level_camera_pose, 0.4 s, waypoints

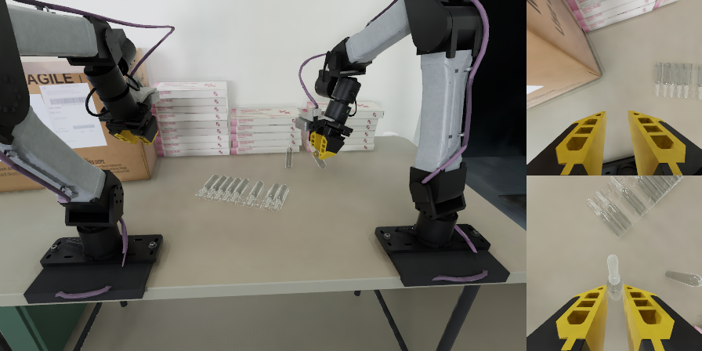R 145 324 722, -35 91 -22, -53 0 85, 18. L -277 259 654, 7 90 43, 98 1 -19, 28. Camera 411, 0 47 88, 100 0 0
R536581431465591478447500585018 L431565414507590543598501481028

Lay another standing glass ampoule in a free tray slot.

R527583426483597485435500576003 L423560410512590542596501472029
